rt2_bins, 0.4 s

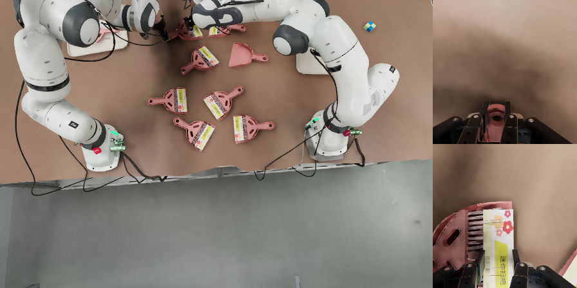R 567 67 18, 10 21 -97, 37 -91 -16, 39. L 515 217 17, 5 -13 -99, 93 36 0, 24. Camera -315 8 1161, 22 -1 -98, -7 -100 -1

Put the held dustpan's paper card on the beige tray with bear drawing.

0 128 127 154 128 128 128 255 128 128 128 128 128 128 255
